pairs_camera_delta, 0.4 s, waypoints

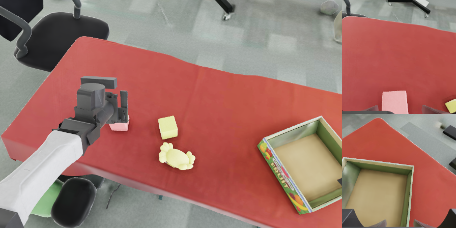R 489 204 590, 57 2 82, 51 77 -37, 46. L -189 -10 741, 8 -39 92, 100 7 -6, 74. Camera 770, 0 -51 -86

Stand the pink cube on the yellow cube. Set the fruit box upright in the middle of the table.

R: position x=+29 y=+13 z=+26 rotation rx=-1.3 ry=+2.0 rz=+7.7 | L: position x=-5 y=+2 z=+31 rotation rx=-1.5 ry=-1.2 rz=-2.5
